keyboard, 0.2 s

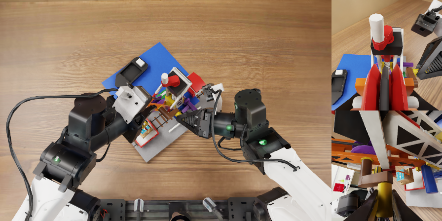R 35 703 207, -91 34 25, 42 83 37, 15. L -53 632 222, 64 48 61, 69 1 -73, 27. Camera 890, -1 95 31, 100 1 0

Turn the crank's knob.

R> d1 r8 w4 x2 L> d2 f2 s3 e1 x6
